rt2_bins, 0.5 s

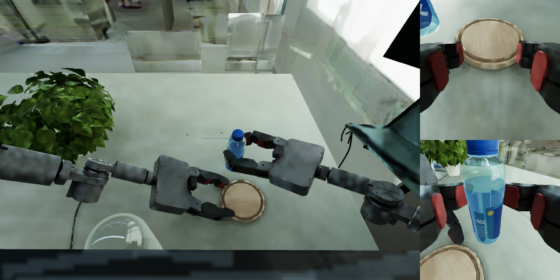R 619 -94 164, 57 78 -27, 81 -59 1, 42. L 469 -62 32, 5 -82 -57, -100 -6 -1, 106. Base. Head 0 49. Camera 136 -1 747, 66 0 -75, 0 -100 0

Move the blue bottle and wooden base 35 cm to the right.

0 114 119 130 128 128 128 178 127 161 144 129 129 129 0 128 128 127 128 128
